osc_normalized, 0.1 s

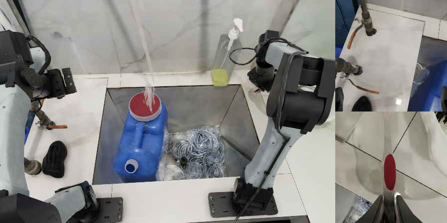R 399 -390 85, 19 -35 -92, -86 -51 2, 13. L 292 309 252, 61 16 -78, 26 -97 1, 98. Camera -117 0 721, 55 -2 -83, -5 -100 0

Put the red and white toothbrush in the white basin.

[-0.026, -0.055, 0.058, 0.016, -0.019, -0.148, 1.00, 0.000, 0.000, 0.000, 0.000, 0.000, 0.000, -1.00]
